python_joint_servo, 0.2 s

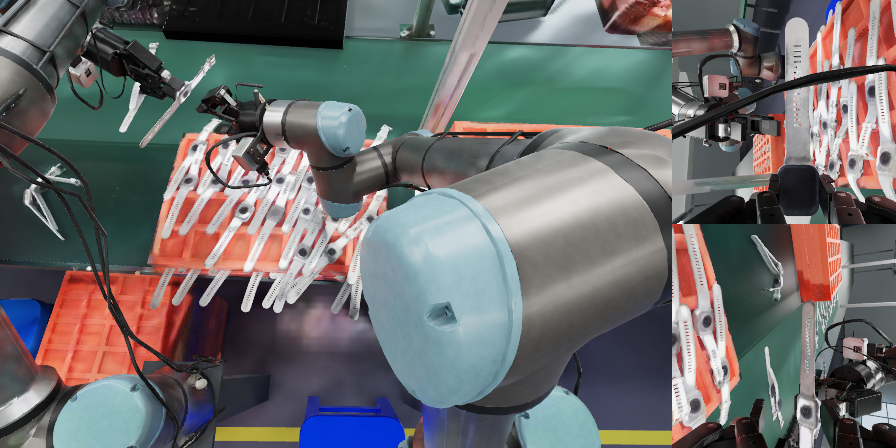R joints 113 -62 112 -200 -52 71, 512 240 223, 39 83 -40, 17 36 92, 50. L joints 100 -46 60 -45 -143 64, 592 327 211, -37 -87 -31, 12 29 -95, 35. Camera 72 -6 755, 39 1 -92, 2 -100 0
right.servo_j([1.978, -1.079, 1.951, -3.495, -0.916, 1.239])
right.gripper.move(0.050)
left.servo_j([1.746, -0.804, 1.055, -0.794, -2.493, 1.119])
left.gripper.move(0.035)

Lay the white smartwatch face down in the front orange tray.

right.servo_j([1.986, -1.000, 1.909, -3.658, -0.894, 1.319])
left.servo_j([1.767, -0.766, 1.012, -0.606, -2.506, 1.279])
left.gripper.move(0.000)
